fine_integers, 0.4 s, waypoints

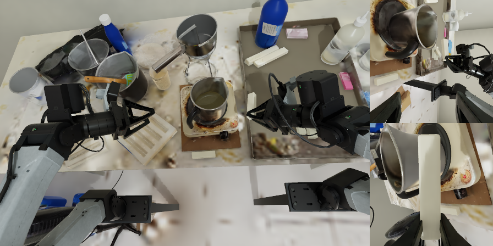R 230 -130 173, 39 67 -63, -29 -56 -78, 18. L 219 162 260, 29 -83 -48, 0 -50 87, 59. Camera -8 8 727, 39 10 -92, -5 -99 -14
22977,-13023,17291,-22008,5510,-2921,1767,21945,16232,25961,20774,1790,3055,5897

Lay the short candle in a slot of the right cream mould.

20459,-8198,21711,-19064,3931,-2880,260,21742,12521,26096,18359,1731,2722,5814
